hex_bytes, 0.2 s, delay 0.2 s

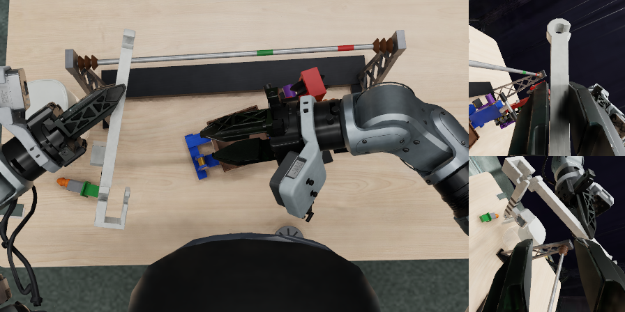R -18 539 115, -95 30 -9, -30 -84 46, 31. L -126 543 172, 81 -9 59, 20 -89 -42, 14. Camera 821, 0 98 18, 100 0 0

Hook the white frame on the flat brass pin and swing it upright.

7E58147439057BF6859AF75973F7D293A6B086BFFF
